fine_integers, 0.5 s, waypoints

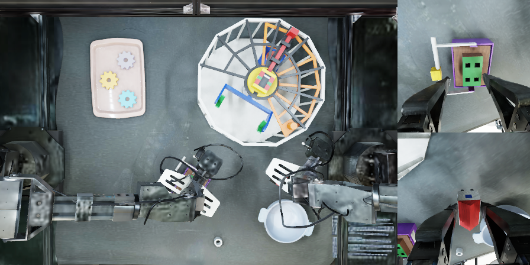R -28 -226 84, -1 3 -100, -52 -85 -2, 30. L -55 24 82, 0 0 -100, -53 -85 0, 49. Camera 113 0 897, -3 -1 -100, 0 -100 1
-2758,-22608,8439,-30012,8449,199,2974,-5481,2364,8152,-30193,8673,-75,4911

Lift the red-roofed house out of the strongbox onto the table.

-2403,-24609,5187,-30339,8621,31,1968,-5670,2056,8755,-30376,8715,-96,4826
